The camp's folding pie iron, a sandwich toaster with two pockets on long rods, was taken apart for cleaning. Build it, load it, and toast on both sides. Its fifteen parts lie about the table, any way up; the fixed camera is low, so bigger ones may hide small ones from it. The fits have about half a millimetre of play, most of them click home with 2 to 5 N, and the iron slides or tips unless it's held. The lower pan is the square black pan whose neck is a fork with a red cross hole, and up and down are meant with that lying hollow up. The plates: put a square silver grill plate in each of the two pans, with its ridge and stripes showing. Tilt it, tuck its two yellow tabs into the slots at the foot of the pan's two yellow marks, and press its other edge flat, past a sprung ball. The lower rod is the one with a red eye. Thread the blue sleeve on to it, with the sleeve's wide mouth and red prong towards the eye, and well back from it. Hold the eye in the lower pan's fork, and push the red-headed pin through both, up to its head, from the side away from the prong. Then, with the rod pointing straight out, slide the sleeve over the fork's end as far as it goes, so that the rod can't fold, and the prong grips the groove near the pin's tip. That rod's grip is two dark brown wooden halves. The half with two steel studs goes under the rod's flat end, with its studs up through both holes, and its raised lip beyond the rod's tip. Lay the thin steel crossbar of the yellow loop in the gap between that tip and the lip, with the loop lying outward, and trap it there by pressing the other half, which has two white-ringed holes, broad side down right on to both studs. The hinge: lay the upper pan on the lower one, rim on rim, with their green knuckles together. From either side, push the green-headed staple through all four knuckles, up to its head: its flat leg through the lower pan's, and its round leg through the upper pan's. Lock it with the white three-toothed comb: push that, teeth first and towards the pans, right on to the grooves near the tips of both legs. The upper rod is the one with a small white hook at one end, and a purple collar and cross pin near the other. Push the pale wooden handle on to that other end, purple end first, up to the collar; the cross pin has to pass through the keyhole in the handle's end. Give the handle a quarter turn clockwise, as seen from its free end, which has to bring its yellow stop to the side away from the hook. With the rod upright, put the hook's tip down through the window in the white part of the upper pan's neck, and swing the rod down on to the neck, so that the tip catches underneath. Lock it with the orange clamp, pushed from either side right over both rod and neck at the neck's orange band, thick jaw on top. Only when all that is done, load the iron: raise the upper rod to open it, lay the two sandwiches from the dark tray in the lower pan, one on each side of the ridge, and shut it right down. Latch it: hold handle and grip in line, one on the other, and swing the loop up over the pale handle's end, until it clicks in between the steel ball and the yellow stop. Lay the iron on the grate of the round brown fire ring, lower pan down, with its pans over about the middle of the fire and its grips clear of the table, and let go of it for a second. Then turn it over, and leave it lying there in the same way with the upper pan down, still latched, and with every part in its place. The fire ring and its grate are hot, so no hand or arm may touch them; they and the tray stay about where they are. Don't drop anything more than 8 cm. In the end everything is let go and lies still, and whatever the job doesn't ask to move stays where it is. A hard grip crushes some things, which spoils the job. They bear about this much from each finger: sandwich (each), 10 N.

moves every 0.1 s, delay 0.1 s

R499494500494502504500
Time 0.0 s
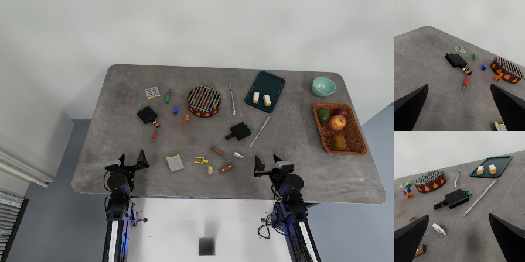C561 R578719344477527593595527516088 L437717346502524597593463508088

R498488501487504508500
R499482504484506510500
R499484505483506511500
R498487507482507510500
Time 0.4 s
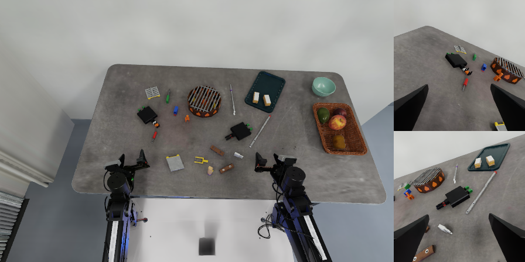C561 R577714345478542588592539504088 L437717346502524597593463508088

R497488509482508510500
R497489512482509508500
R497491513482509508500
R495493515482510507500
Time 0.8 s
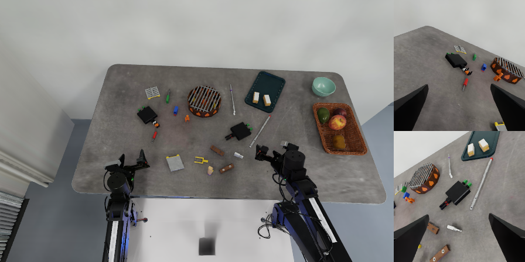C561 R576709348480557580587548488088 L437717346502524597593463508088

R494495517482510506500
R494497520482511504500
R494499521482512503500
R492503522482513502500
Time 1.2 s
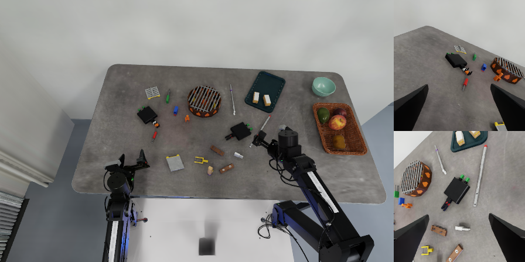C561 R573707356484572567581549467088 L437717346502524597593463508088

R491505523482513502500
R490510524482513500500
R489513524482514499500
R487518523482514497500
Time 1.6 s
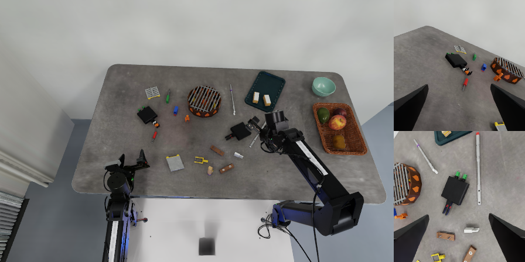C561 R569709366491586551573541445088 L437717346502524597593463508088

R487521523483514496500
R487525521484514494500
R487528519485514493500
R492522511489510494500
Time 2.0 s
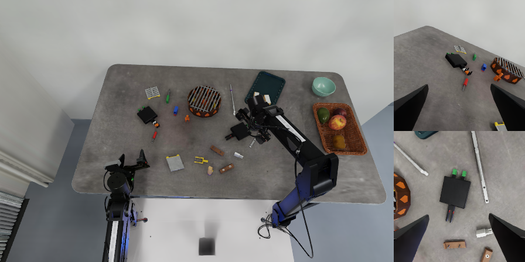C561 R562716376501594533564525427088 L437717346502524597593463508088

R493524508490510493500
R493526509490510492500
R491530509490509492500
R498520503493506494500
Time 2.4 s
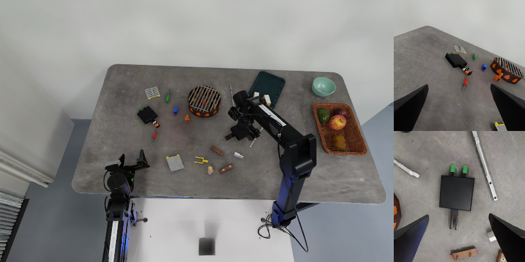C561 R557725381510597521556512418088 L437717346502524597593463508088

R500516501496505495500
R501516501496504495500
R500519501496504494500
R501516500496503494500
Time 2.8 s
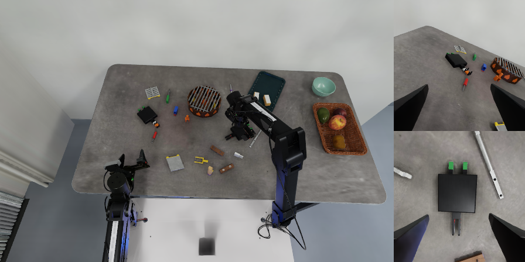C561 R556732383514598515551506414088 L437717346502524597593463508088

R501513500497502495500
R501512500497502496500
R502511499497502496500
R502511499497502495500
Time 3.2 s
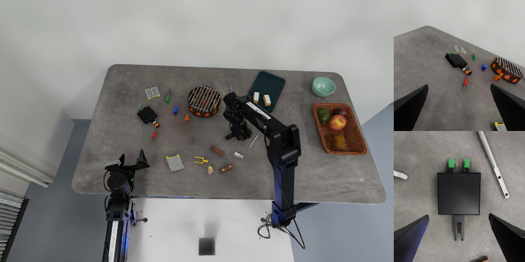C561 R555735384516598514549504413088 L437717346502524597593463508088

R502511499496501495500
R502510498497501496500
R503507497497501496500
R504504497498500497500
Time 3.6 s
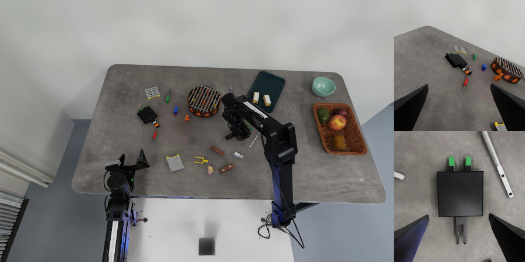C561 R554737384518598512548502412088 L437717346502524597593463508088

R504504496498500497500
R504504497498500497500
R504504497498500497500
R503503497
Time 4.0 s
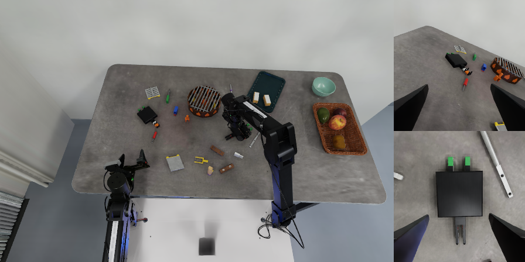C561 R554738384519598511547501412088 L437717346502524597593463508088

R502502498
hold
hold
hold
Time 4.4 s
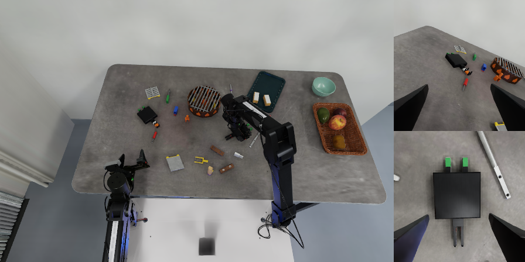C561 R555738383521597510547499412088 L437717346502524597593463508088

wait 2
R500505501501500500500
R500509502501499500500
R500511503502499501500
R500509503
R500508503
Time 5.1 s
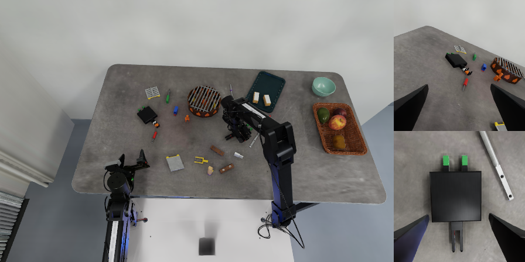C561 R555742383521597510548499412088 L437717346502524597593463508088

R500504503
R501505503
R502507502
R502507502
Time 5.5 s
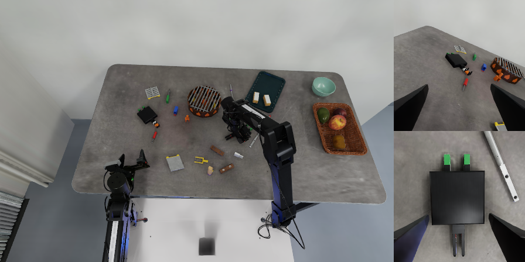C561 R555743384521597511548500412088 L437717346502524597593463508088

R501504502501499500460
R500501502501499501460
R500500501501499500460
R500500501500499500460
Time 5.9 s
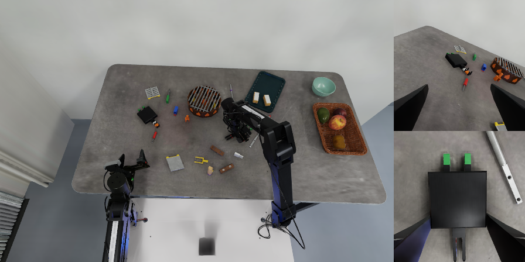C561 R556745384520597511548500412076 L437717346502524597593463508088

R501500501500499500460
hold
hold
hold
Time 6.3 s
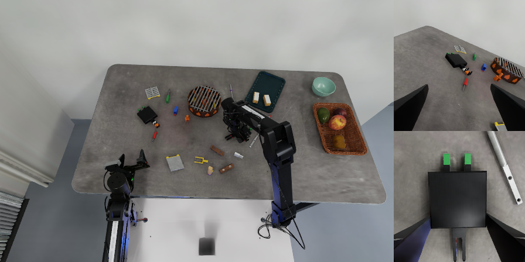C561 R556745384520597512549500413076 L437717346502524597593463508088

hold
R497485501502501503490 L509497501499506503500
R493470501502502505490 L518494501499512506500
R493470501502502504490 L518491501500512506500
R486477501505505509490 L520487502502514507500
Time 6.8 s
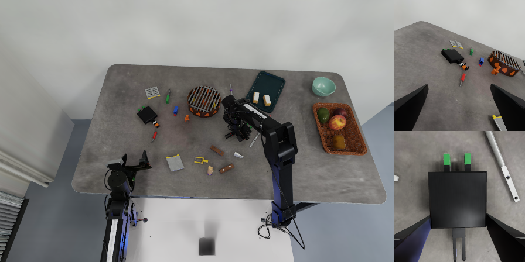C561 R555739385518598514548504412076 L441717346508528596594467501088

R478485499506508515490 L523487502502516509500
R470488501507509520490 L528484502503519510500
R467490505509509521490 L528483501503520510500
R466493503508508522490 L528484501504520509500
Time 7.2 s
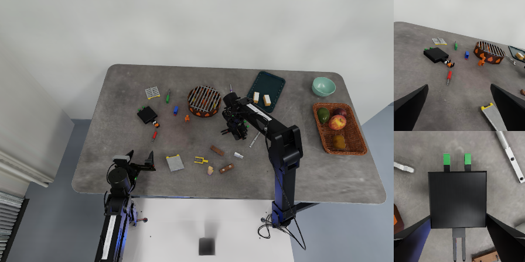C561 R548735385503598519539517409076 L449715346524530592596477482088

R466491503507508522490 L528485500504520509500
R466487502507507523490 L528485500505520508500
R466485501507506523490 L528484500506520508500
R466483499506505524490 L528485499507520508500
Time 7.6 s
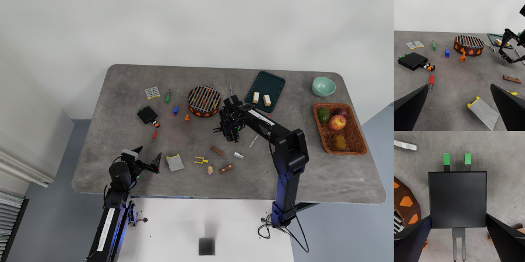C561 R538734384481594527524532408076 L459712346543532584590487459088

R466481499506504525490 L528485499507520507500
R467478496505503525490 L527485498507521507500
R467476495504502526490 L527485498508521506500
R468473491504501526490 L527486497509521505500
